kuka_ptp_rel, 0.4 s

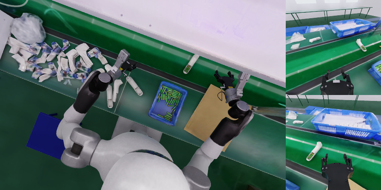R joints 14 28 8 -94 10 53 30, 569 -320 140, 78 25 -57, 28 -96 -3, 69. L joints 5 36 3 -125 -42 60 5, 441 219 135, 73 -25 -64, -33 -94 0, 54. Camera 252 72 1005, 3 1 -100, 36 -93 0

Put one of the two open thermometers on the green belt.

L: PTP_REL {A1 -6.22, A2 32.80, A3 7.59, A4 6.51, A5 -0.25, A6 -14.74, A7 -34.61}
L: GRIP(52.9)
